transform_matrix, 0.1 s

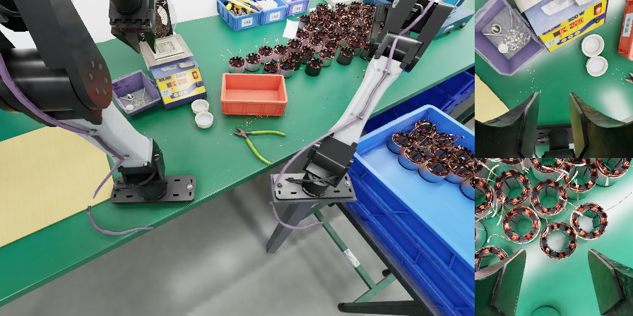R 554 -545 95, 81 -7 -58, -8 -100 2, 72. L 270 205 230, 45 -5 -89, -6 -100 2, 34. Camera -253 17 544, 54 -4 -84, -4 -100 2
right matrix: 0.584 -0.076 0.808 0.554 -0.026 -0.997 -0.075 -0.545 0.811 0.022 -0.584 0.095; gripper: 0.072
left matrix: 0.889 -0.060 0.455 0.270 -0.043 -0.998 -0.048 0.205 0.456 0.023 -0.889 0.230; gripper: 0.034

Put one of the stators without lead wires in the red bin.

right gripper: 0.074
left matrix: 0.877 0.005 0.480 0.269 0.006 -1.000 -0.002 0.214 0.480 0.005 -0.877 0.242; gripper: 0.035
